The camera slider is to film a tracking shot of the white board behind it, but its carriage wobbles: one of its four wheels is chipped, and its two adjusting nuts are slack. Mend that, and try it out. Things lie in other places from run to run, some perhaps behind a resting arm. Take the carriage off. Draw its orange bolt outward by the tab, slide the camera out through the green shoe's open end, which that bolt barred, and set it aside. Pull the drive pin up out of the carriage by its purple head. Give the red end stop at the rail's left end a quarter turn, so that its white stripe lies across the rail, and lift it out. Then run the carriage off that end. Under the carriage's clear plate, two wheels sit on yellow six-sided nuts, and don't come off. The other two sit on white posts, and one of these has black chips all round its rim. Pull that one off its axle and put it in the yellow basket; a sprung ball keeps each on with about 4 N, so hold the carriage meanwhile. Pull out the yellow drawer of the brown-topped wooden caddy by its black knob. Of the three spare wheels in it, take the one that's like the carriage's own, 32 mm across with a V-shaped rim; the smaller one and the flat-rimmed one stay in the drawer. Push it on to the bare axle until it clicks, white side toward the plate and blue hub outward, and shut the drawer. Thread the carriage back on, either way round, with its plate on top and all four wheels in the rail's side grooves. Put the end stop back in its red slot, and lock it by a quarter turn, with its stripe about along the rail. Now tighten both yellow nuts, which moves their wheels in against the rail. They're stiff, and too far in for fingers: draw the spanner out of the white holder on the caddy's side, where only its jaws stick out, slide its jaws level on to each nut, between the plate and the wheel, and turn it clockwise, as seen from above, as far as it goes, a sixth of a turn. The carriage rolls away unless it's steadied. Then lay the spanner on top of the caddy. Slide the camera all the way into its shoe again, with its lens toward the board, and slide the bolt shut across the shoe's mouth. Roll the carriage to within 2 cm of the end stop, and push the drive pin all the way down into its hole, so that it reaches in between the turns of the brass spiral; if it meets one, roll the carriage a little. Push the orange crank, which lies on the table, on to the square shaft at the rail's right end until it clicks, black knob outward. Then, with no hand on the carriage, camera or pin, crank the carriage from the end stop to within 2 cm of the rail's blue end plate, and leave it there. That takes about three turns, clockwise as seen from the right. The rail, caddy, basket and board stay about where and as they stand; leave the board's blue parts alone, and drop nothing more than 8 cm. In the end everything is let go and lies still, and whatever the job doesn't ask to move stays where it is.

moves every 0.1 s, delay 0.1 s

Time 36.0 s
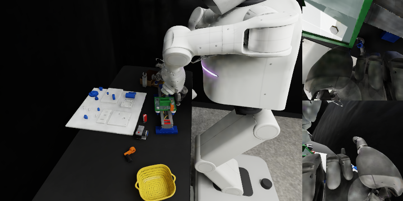C538 R506635496461442429531419550047e577575554 L541679475486599508543499590032e522564410

hold
hold
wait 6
L499487500
L499475500
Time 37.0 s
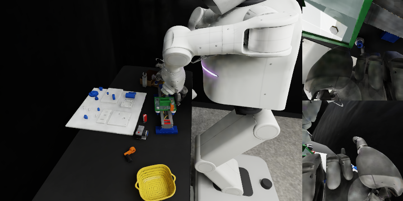C538 R506635496461442429531419550047e577575554 L542678475486599508544499590033e522563410

L493462494498495501500
L488453489497492502500e488466471
L475452482496489503512e489465462
L469456474496487503512
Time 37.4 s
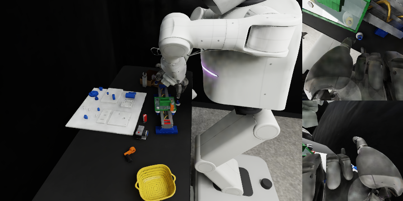C538 R506635496461442429531419550047e577575554 L538661471484599504536502593036e518550402

L463462469496485503516
L458468467496483503512
L459479469497484502509
L461488471498485501505
